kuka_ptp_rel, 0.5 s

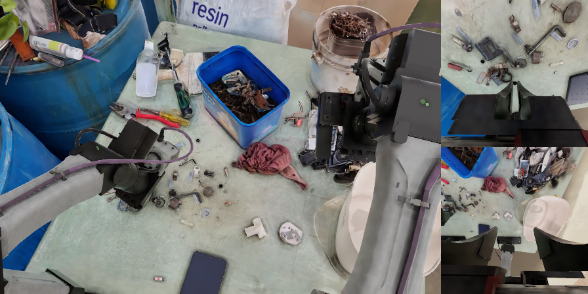R joints -11 86 110 -87 -5 -10, 278 -275 297, 46 0 -89, 1 -100 1, 87. L joints -23 84 51 -41 2 7, 240 124 48, 23 -15 -96, -50 -86 1, 9. Camera -25 -88 815, 49 5 -87, 11 -99 0

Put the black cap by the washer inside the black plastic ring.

L: PTP_REL {A1 2.40, A2 0.13, A3 -3.39, A4 3.51, A5 0.73, A6 1.81}
L: GRIP(2.6)
